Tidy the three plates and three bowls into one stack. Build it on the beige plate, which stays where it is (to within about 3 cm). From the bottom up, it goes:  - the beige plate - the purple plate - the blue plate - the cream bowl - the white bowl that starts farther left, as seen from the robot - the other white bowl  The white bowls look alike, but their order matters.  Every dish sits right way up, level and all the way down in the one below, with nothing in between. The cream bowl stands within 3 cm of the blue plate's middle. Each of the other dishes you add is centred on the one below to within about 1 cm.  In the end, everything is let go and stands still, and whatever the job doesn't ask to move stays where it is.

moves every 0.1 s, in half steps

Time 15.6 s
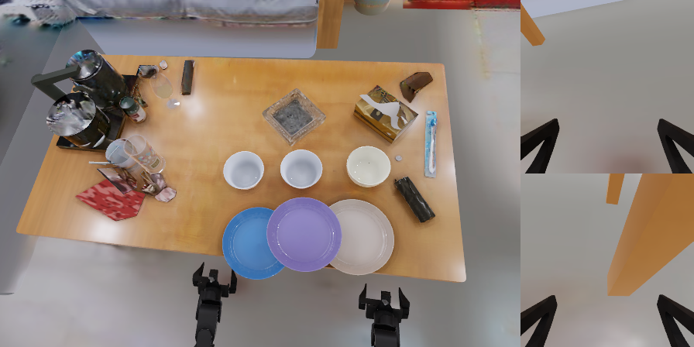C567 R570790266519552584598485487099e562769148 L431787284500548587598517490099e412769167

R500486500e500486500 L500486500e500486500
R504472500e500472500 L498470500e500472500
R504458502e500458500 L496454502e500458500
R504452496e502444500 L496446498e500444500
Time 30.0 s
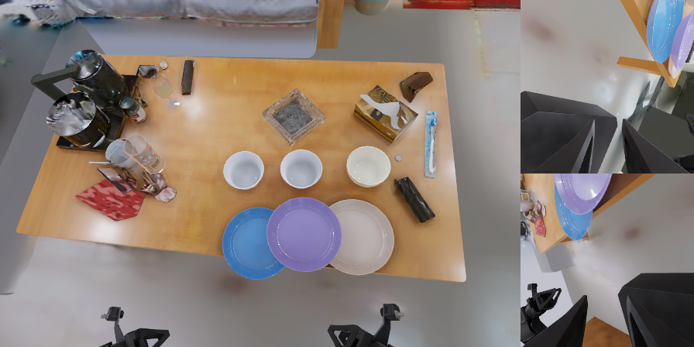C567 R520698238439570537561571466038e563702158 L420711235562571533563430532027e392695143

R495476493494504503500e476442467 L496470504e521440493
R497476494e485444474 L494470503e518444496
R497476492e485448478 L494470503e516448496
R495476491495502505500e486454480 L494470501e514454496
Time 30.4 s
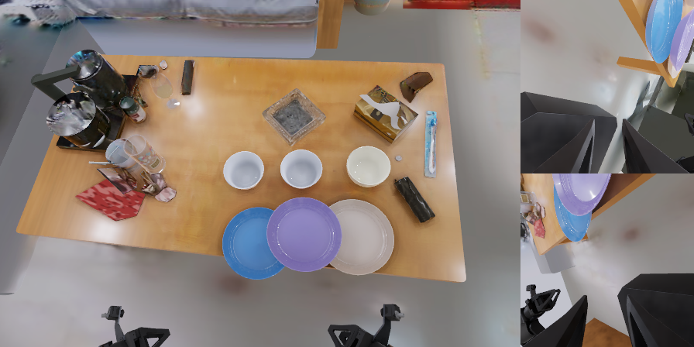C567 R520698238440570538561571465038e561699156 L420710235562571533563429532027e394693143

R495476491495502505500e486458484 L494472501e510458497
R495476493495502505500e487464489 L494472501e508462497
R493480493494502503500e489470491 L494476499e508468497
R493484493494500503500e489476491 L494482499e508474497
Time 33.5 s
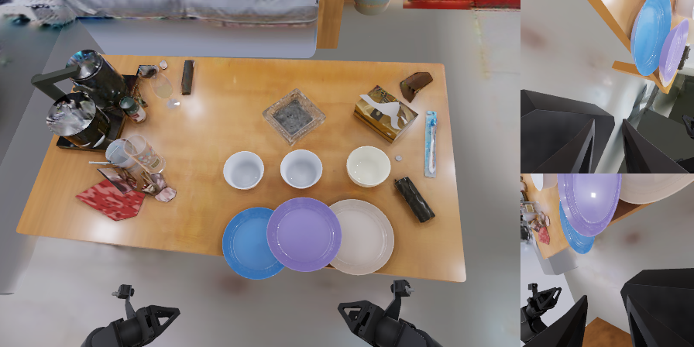C567 R526695250439570536560571463038e567695167 L427707247562571533563430533027e401689155

L496498502 B518491500
B518491500
B519491500
B519491500
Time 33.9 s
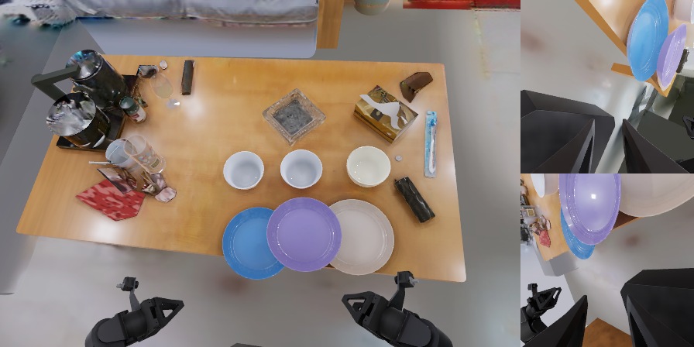C567 R528695254439570536560571463038e569695172 L429707252562571533563430533027e404689159

B519491500
B518491500
B518492500
B518492500
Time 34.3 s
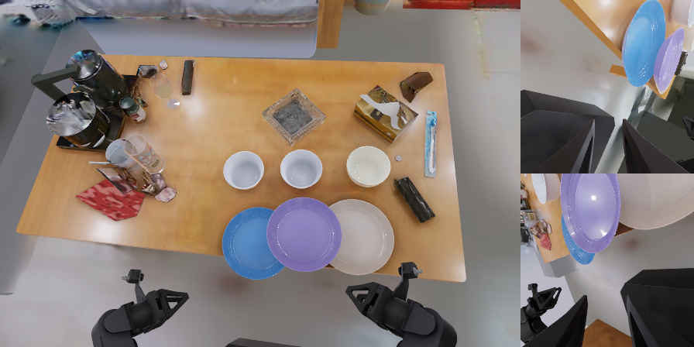C567 R530695258439570536560571463038e571695175 L431707255562571533563430533027e406689163

B518492500
B518491500
B518491500
B518491500
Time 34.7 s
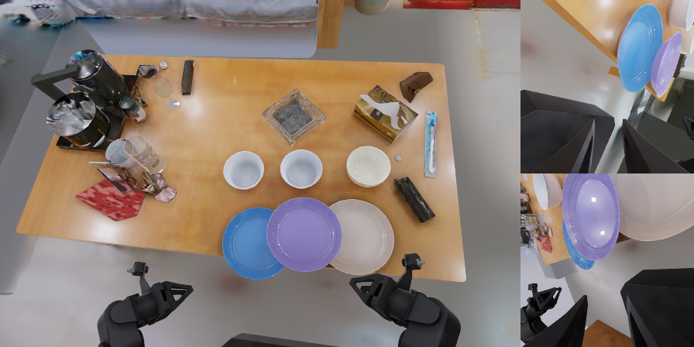C567 R533695263439570536560571463038e574695180 L434707260562571533563430534027e409689168

B518491500
B518491500
B518491500
B518492500
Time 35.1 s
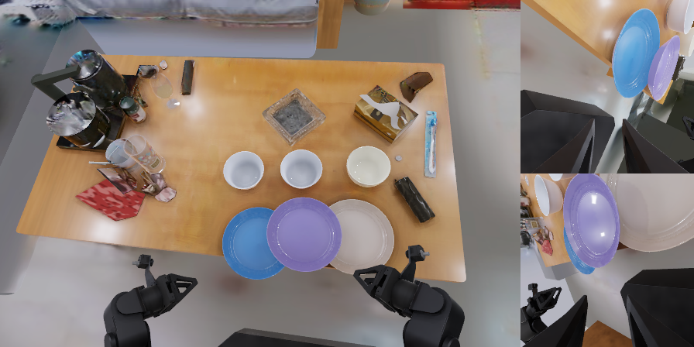C567 R536695267439570536560571463038e577695184 L436707264562571533563430534027e411689172

B518492500
B518492500
B518491500
B514493500
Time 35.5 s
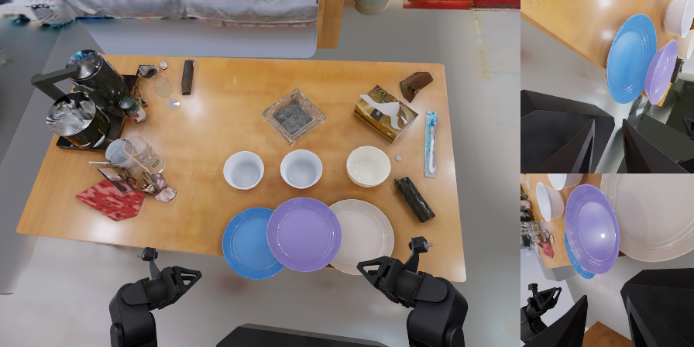C567 R538695271439570536560571463038e579695188 L439707269562571533563430534027e413689176

B510495500
B505497500
hold
hold
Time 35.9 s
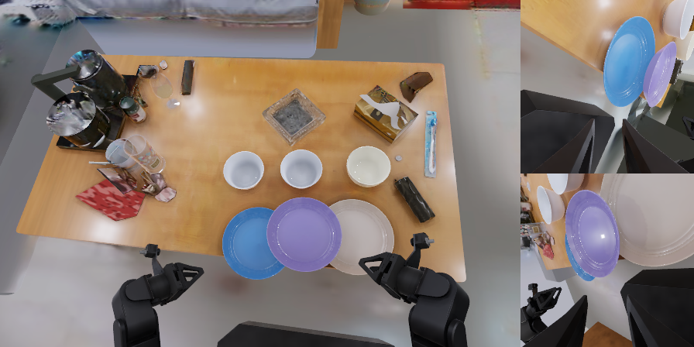C567 R539695273439570536560571463038e580695190 L440707270562571533563430534027e414689178

hold
R497512506502500502500
R491524513
R480548520497500506500e502498498
R471560530499500508500e504496504
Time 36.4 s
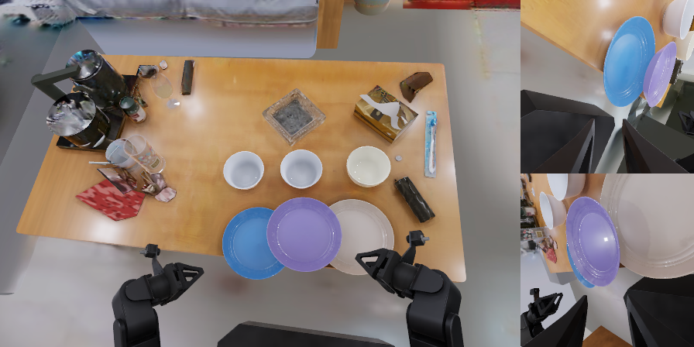C567 R537701277437567539557574464038e579696189 L440707270562571533563430534027e414689178

R477568529
R475562525
R464552522
R448544522498496504500
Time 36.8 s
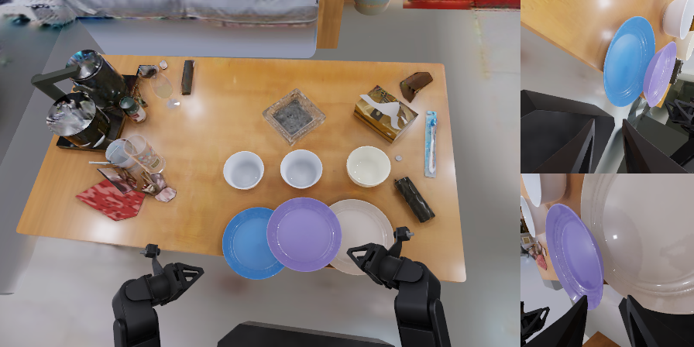C567 R534714281439569539558572463038e577696190 L440707270562571533563430534027e414689178

R450532520501496506500e482500518
R460526519e486498522
R470516520
R469508524
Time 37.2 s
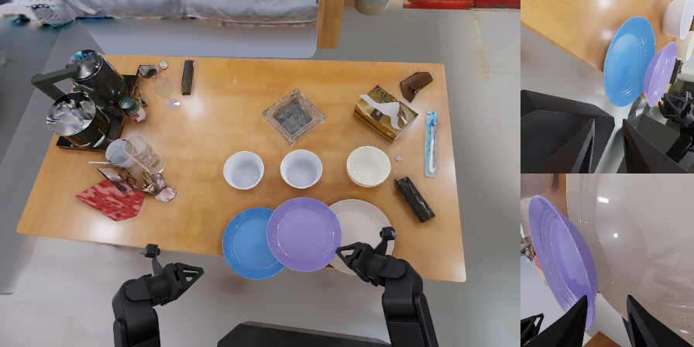C567 R529722283438568538557573462038e574697191 L440707270562571533563430534027e414689178

R472494521502496502462
R482488514502496500462
R489484513504498500477
R491488509
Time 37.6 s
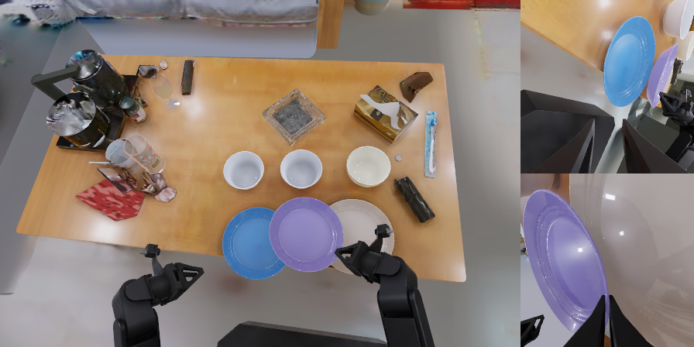C567 R527722284437568537557573462003e573697192 L440707270562571533563430534027e414689178

R491488509
R491488509
R491472509
R491456509
R499438510506498499497
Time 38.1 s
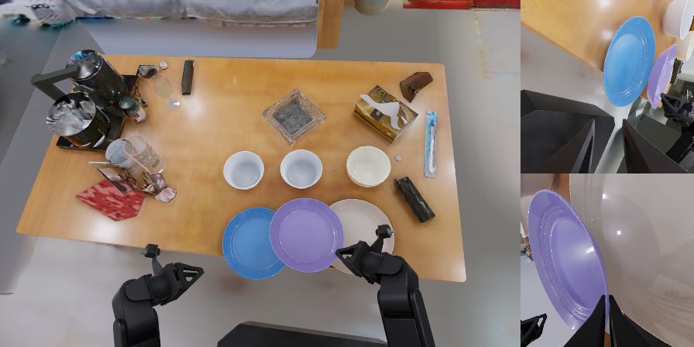C567 R527720284437569536556572460003e573696193 L440707270562571533563430534027e414689178

R506426513508498499497
R532434516510496497498
R557446520511496493498
R592468515507500489498
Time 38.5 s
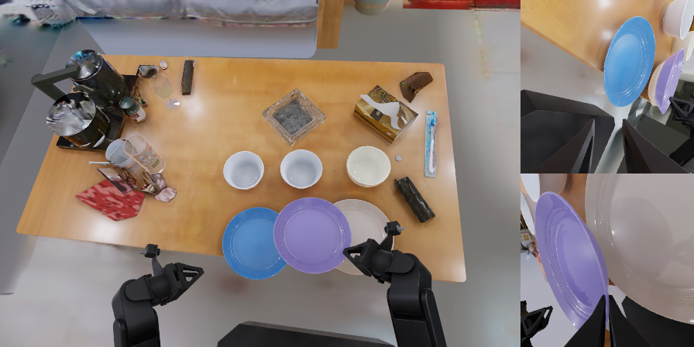C567 R533714283437570535558572461003e579695194 L440707270562571533563430534027e414689178

R606474512505502493498
R606474514505500493498e589466502
R602476514505500493498e591460504
R586488514505500489498
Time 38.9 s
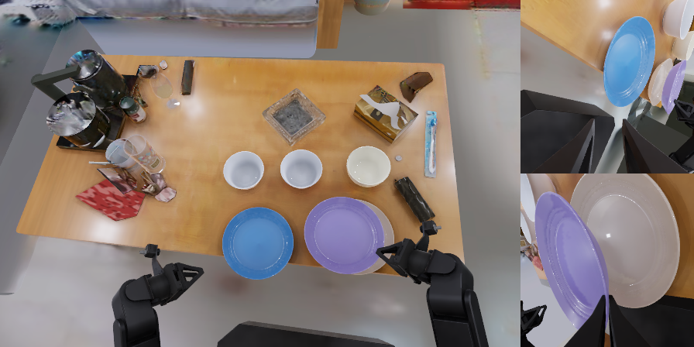C567 R551712283439571535560570461003e592691192 L440707270562571533563430534027e414689178

R560498511
R530508513
R515516510e521486504
R511510505e521486504
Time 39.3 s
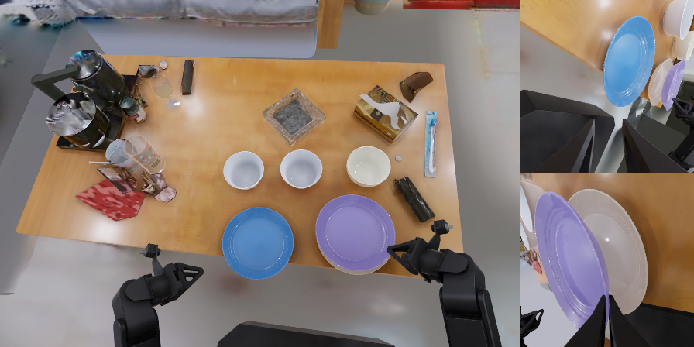C567 R559716284441572537560570461003e597688191 L440707270562571533563430534027e415689178

R510500501
R498490504
R495488505
R495488505
R495488507
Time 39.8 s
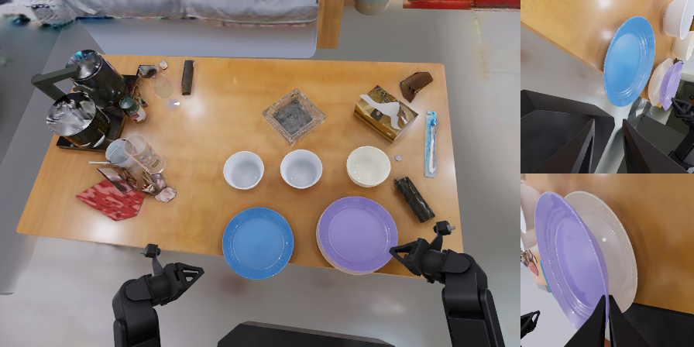C567 R560717284441572536561569460003e599688191 L440707270562571533563430534027e415689178

R495488507
R496488504
R499488506
R499488506
R499488506
R499488506
R499488506
R499500506504498496498 L505508505
R501510508507500493498 L511516511
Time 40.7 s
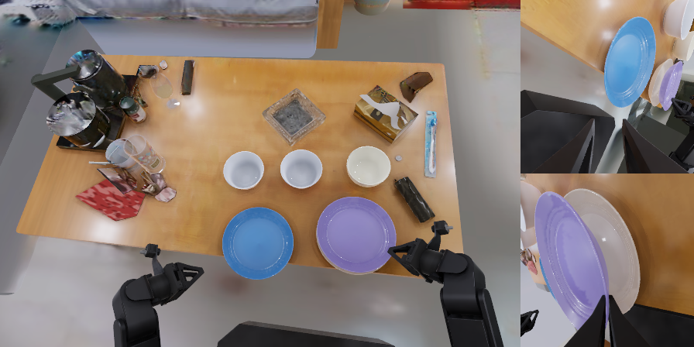C567 R559717284442572537562569463003e599688191 L439708270561571534563430534027e414689178

R503522506505500495498 L522534520500502498500e482490514
R504532498 L535542528e476488523
R501538494 L529546523496506500500
R499536490 L525540527
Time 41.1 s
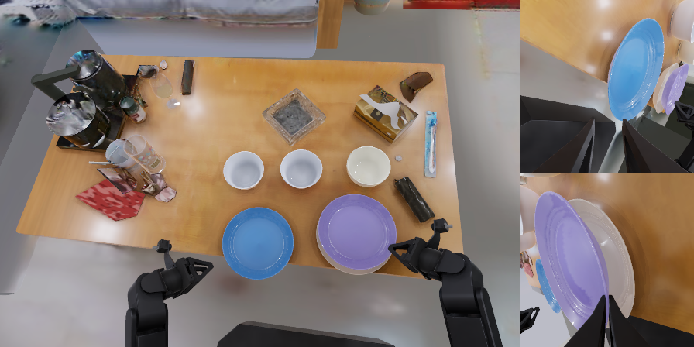C567 R561720286443572540564569465003e599688191 L444716275562571534562429534027e412688181

R499528488 L527528523e487492528
R497520488 L526524515e480488520
R495512491 L510512503498506502500
R493510491
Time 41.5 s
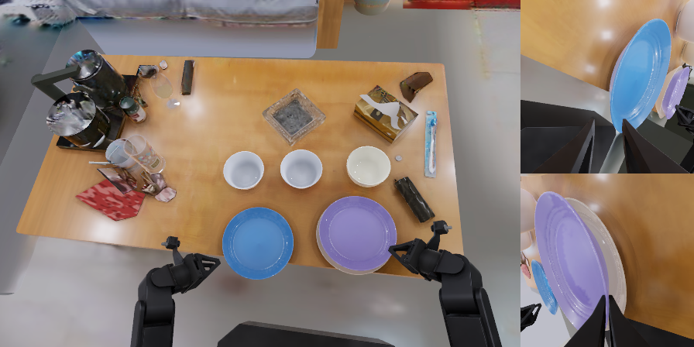C567 R561722286444573539564568464003e599688190 L447721277562571533562429534027e411687184

R493510491 L504494504
R493510491 L504494504
R493510491 L504494504
R493506495 L504494504
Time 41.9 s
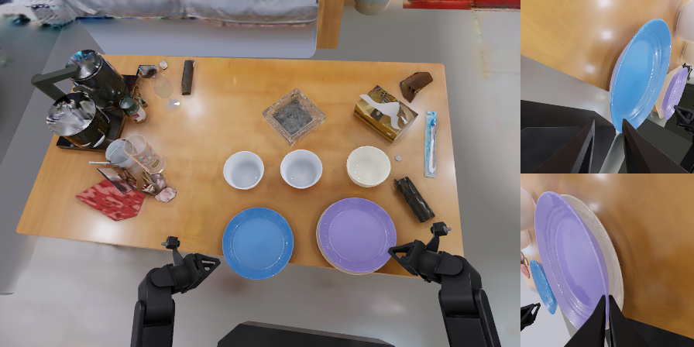C567 R561723285444573538563568464003e598688190 L447721277562571533562429534027e411687184

R494502499 L504494504
L504494504
L504496504
L502496502
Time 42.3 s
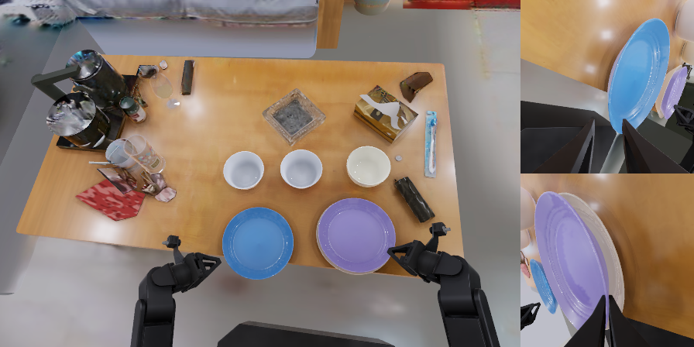C567 R561723285443573538563568463003e598688190 L447721278563571533562429533027e411687184

hold
hold
hold
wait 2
R500496500500502500514 L511510507
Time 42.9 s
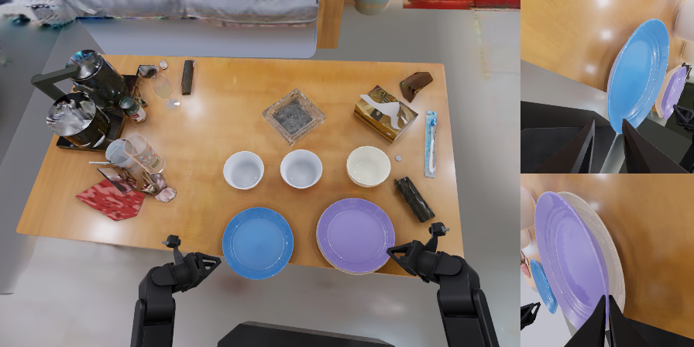C567 R560723285443573538563568463003e598688190 L447721278563570533562429533027e411687185

R498496500500502500510 L521520512
R507488493500500500507 L528530513
R520478486 L534534512
R532468482 L531534508e512504517
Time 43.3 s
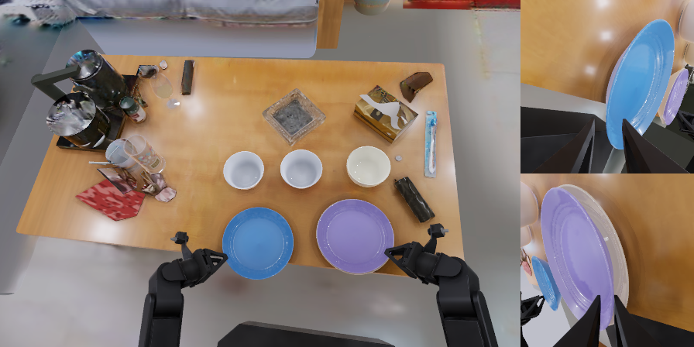C567 R560722283442572537562569463012e598688189 L452725281562570534562429532027e413689188

R544464483 L527528507e510502515
R550448484 L516516500
R548436480 L504508502
R538432500505500491540 L504502500498500500473
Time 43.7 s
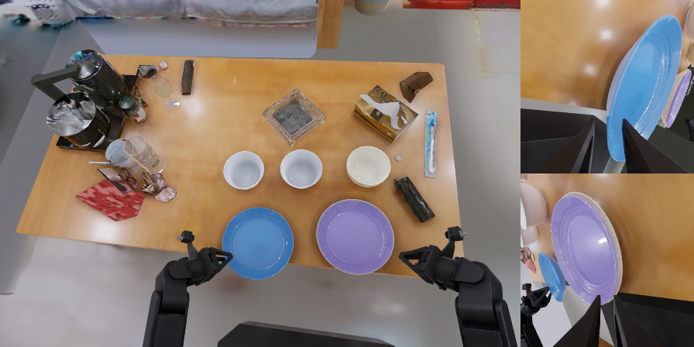C567 R566715280442573537562569463012e602686186 L454728282563570533562429533027e413689189

R534438518506500485540 L504502500498500500473
R523446560507498473532e542456568 L504500500500500500488
R515446593510496465513e538448604
R511454611511494456500
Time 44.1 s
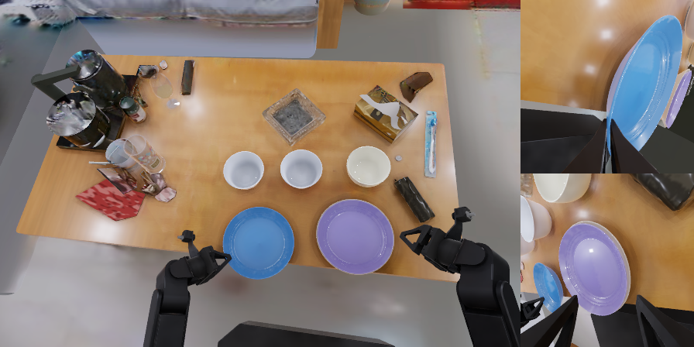C567 R569705291457581540575557466057e608679200 L454728282563570533562429533003e414689190

R507472612507498457500
R499482613505498457500 L502486498
R490480618505496459500 L504468498
R489490610504496465500 L504440500
